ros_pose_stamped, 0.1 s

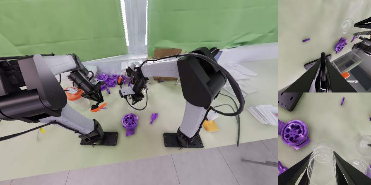R 215 60 68, -23 40 -89, 88 48 -1, 48. L 185 239 119, -23 -41 -88, -1 -91 42, 12. Camera -81 -8 544, 61 3 -79, 2 -100 -2
right_pose: {position: {x: 0.2153, y: 0.0604, z: 0.0677}, orientation: {x: -0.496, y: -0.836, z: -0.116, w: 0.205}}
right_gripper: {position: 0.0477}
left_pose: {position: {x: 0.1853, y: 0.2389, z: 0.1193}, orientation: {x: 0.970, y: -0.033, z: -0.113, w: 0.215}}
left_gripper: {position: 0.0117}

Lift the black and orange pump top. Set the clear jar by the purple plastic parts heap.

right_pose: {position: {x: 0.2152, y: 0.0603, z: 0.0677}, orientation: {x: -0.497, y: -0.835, z: -0.116, w: 0.206}}
right_gripper: {position: 0.0425}
left_pose: {position: {x: 0.1853, y: 0.2389, z: 0.1195}, orientation: {x: 0.970, y: -0.034, z: -0.113, w: 0.214}}
left_gripper: {position: 0.0062}
